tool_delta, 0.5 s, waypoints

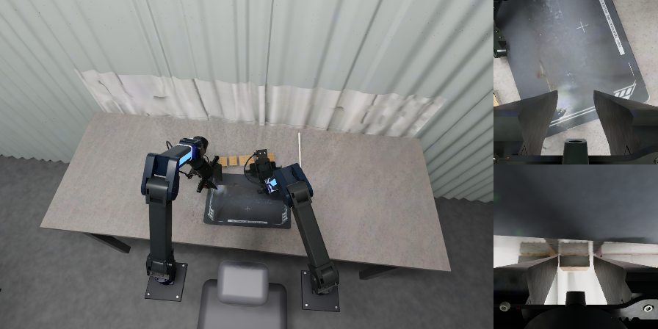R 64 1150 631, -9 63 77, -99 0 -11, 44. L -122 1037 475, 43 89 -18, -39 1 -92, 41. Camera 1161, 0 88 48, 100 0 0

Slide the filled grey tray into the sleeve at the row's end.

R483502488501498500499 L500500500500500500499
